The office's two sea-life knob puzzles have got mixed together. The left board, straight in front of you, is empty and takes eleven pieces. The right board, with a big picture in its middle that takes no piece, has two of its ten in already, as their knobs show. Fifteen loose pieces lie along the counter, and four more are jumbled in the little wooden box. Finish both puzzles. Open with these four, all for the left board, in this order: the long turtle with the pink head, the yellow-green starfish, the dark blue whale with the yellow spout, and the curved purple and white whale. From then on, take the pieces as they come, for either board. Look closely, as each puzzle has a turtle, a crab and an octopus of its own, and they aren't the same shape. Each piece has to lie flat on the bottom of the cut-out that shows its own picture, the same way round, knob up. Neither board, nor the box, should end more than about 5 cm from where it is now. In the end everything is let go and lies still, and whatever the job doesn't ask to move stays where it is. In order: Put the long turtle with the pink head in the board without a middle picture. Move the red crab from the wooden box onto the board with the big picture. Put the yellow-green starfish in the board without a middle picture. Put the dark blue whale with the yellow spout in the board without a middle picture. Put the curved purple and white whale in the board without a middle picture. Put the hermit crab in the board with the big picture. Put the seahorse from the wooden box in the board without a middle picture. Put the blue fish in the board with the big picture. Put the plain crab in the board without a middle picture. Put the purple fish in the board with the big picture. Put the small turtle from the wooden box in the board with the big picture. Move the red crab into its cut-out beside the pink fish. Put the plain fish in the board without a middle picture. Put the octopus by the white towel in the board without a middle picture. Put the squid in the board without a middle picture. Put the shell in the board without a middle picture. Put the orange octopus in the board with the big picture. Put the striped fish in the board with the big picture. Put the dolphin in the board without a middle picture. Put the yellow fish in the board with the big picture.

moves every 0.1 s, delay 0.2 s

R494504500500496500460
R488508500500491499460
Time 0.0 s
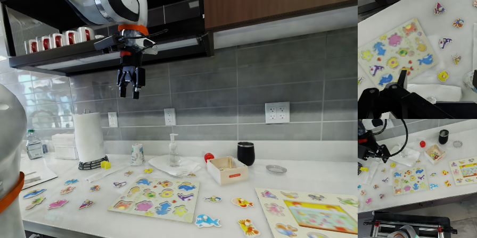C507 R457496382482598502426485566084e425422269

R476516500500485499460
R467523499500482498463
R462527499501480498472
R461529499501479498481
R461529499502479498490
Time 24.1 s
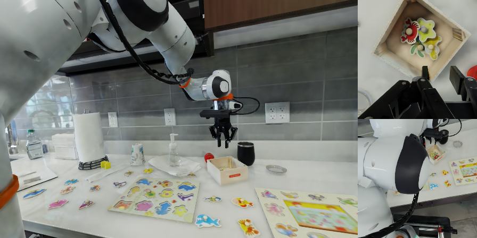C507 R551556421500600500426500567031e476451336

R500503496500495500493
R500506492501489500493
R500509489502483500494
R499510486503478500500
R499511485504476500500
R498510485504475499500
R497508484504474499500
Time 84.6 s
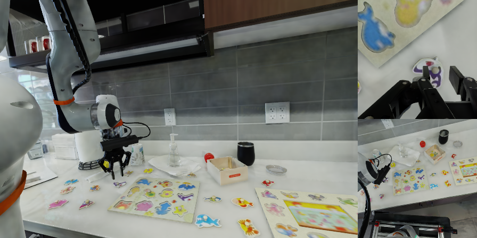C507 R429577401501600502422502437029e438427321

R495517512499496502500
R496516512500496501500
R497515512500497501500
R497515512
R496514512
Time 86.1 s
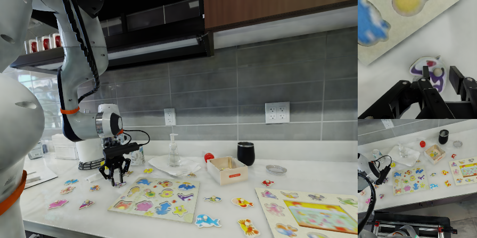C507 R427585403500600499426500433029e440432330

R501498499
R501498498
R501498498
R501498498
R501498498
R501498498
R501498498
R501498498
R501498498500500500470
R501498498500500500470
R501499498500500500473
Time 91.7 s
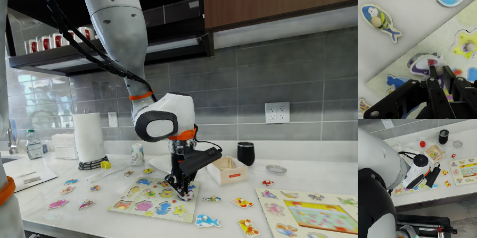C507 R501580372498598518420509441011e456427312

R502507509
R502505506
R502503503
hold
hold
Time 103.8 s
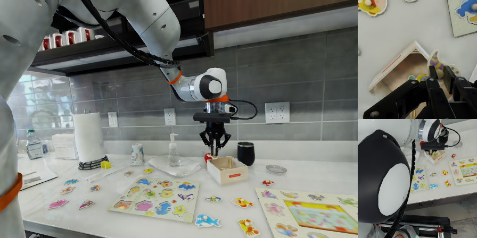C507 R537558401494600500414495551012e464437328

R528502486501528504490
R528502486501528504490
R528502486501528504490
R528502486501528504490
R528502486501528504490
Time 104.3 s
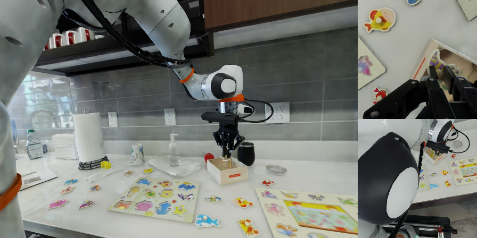C507 R548558394492600503438493578012e468439328

R528503486502528504490
R528503486502528504490
R529503486502528504490
R529503486502527503490
R529502487502527503490
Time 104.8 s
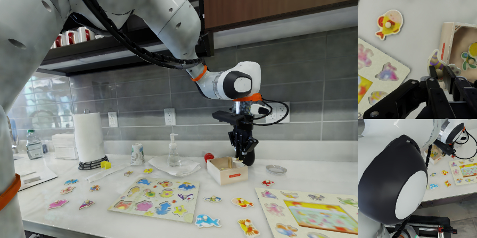C507 R559558388492599508470490595012e472441328

R529502487502527503490
R530503487503528503490
R530503486503528503490
R530504486503528502490
R531505486503528502490
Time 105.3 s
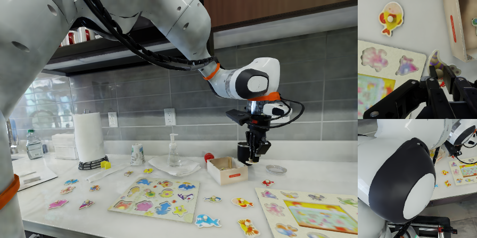C507 R570558382494599512505488599012e475443327

R531507486503528501490
R533508486503528501490
R533512487503528500490
R533516488503528499490
R530521489503528499490
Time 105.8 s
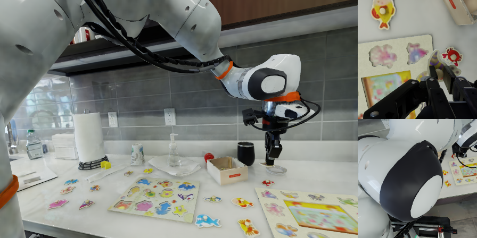C507 R579559376496599516537487592012e479445327

R528526490502528499490
R524530492502528499490
R521533494502528499490
R517534496503527498490
R514532497502525498490
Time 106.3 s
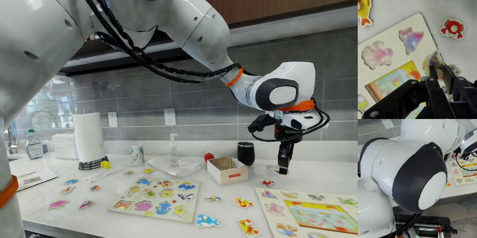C507 R589566371503598518569485571012e483451329

R510526498502520498490
R507522499501516498490
R505517499501513498490
R504515499501511498490
R503513498501510498490
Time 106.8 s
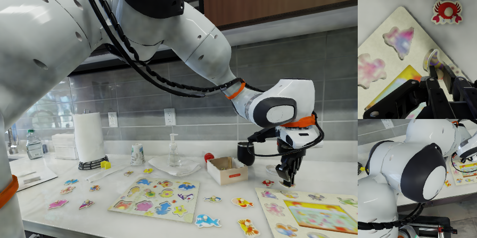C507 R592575370508598518584483551012e485456333

R503512497501509499490
R502512496501506499490
R502512496501504499490
R502511497
R502508497
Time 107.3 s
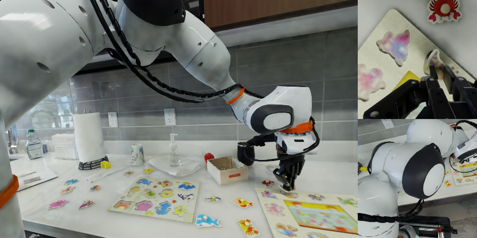C507 R592580370511598518590483541012e485458334

R502506498
R502504499
R502503499
R502503499
R501503499
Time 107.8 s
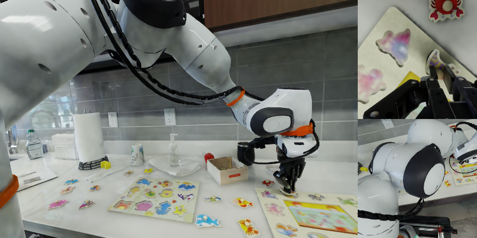C507 R592581370511598517590483540012e486459335

R500503498
R500502499
hold
hold
hold
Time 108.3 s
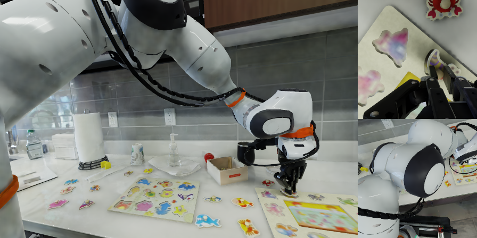C507 R593582370512598518591482538012e486460335

hold
hold
hold
hold
hold
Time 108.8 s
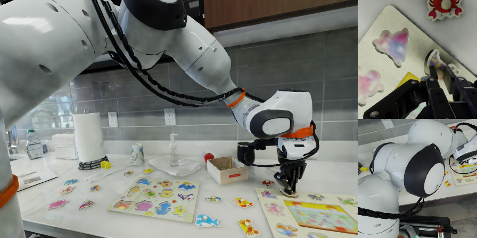C507 R593583370512598518590481539012e486460335

hold
R500502499500501500490
R500504498500502500490
R500506498
R500507499
R500506499
R499505499
R499503498
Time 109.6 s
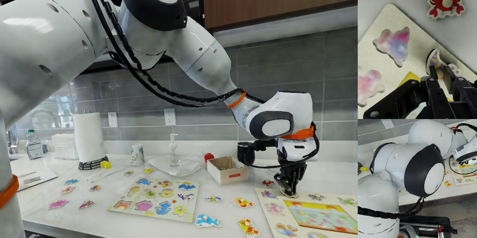C507 R593583369512598518591481538012e486460335

R499502498
R498502498
R498501498
R498501498500501500514
R498501499500501500506
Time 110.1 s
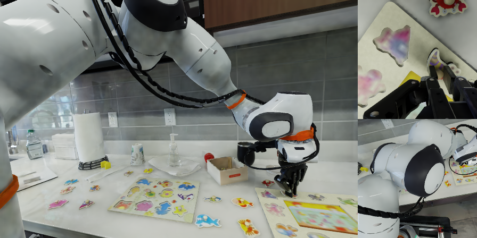C507 R593584369513598518591481538012e486460335

R498501499500500500506
R498500500
hold
hold
hold
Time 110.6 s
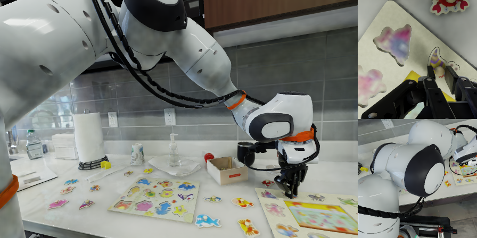C507 R593585368513598518591481537018e486460336

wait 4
R499498500500500500512
R499498500500500500512
R499498500500500500510
hold
hold
hold
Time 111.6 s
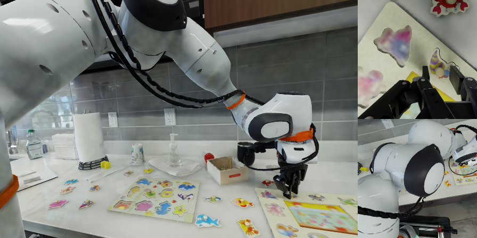C507 R592584368513598518591481537030e486460335

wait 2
R500498499
R500496499
R500490499
R500484499
R495476504498501501500
R490470509497501502500
R480470518496503504500
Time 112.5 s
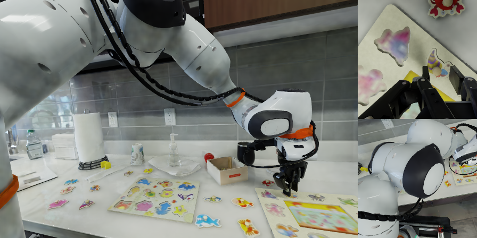C507 R593582369514597518590480538030e485458335

R473472524496503505500
R469476527495504506500
R468480527495504506500
R469482526494505506500
R470483525494505506500
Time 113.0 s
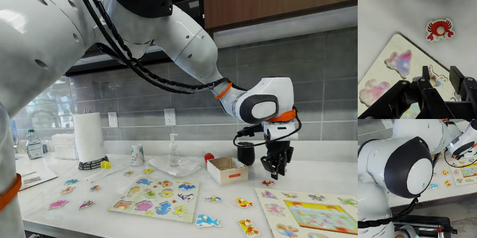C507 R586571378512598515591483538030e478453337

R471483525494505505500
R472482526494505505500
R473482527494505505500
R474481528494505505500
R476481529494504504500
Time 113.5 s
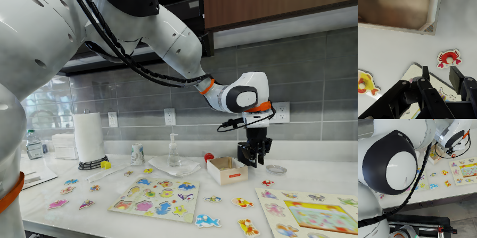C507 R574566390508599510593489536030e471450340

R479482527494504504500
R485485520495504503500
R489487516495504503500
R492489512495504503500
R493489511495504503500
